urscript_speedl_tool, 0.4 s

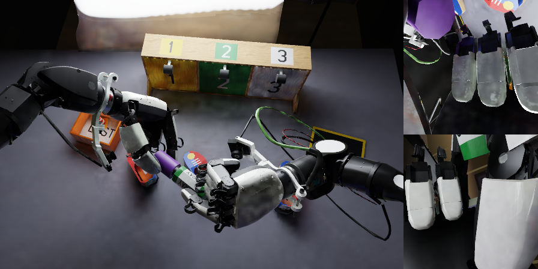R -11 553 139, -71 69 -15, 53 66 54, 31, tips 40 99 68, 43 43 73, 22 73 5, 37 71 -9, 48 71 -25. L -70 560 189, 77 -7 -63, 52 65 56, 30, tips 45 -99 70, 44 -42 73, 22 -72 11, 34 -72 -3, 47 -70 -18. Camera 726, 0 92 40, 100 0 0

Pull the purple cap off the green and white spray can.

speedl(in_tool([0.020, -0.003, 0.013, 0.00, 0.00, 0.00]), a=5) # right
rq_move(227) # right
set_thumb([0.000, 0.000, 0.000]) # right
set_index([0.000, 0.000, 0.000]) # right
set_middle([0.000, 0.000, 0.000]) # right
set_ring([0.000, 0.000, 0.000]) # right
set_little([0.000, 0.000, 0.000]) # right
speedl(in_tool([0.001, 0.001, -0.002, 0.00, 0.00, 0.00]), a=5) # left
rq_move(227) # left
set_thumb([0.000, 0.000, 0.000]) # left
set_index([0.000, 0.000, 0.000]) # left
set_middle([0.000, 0.000, 0.000]) # left
set_ring([0.000, 0.000, 0.000]) # left
set_little([0.000, 0.000, 0.000]) # left
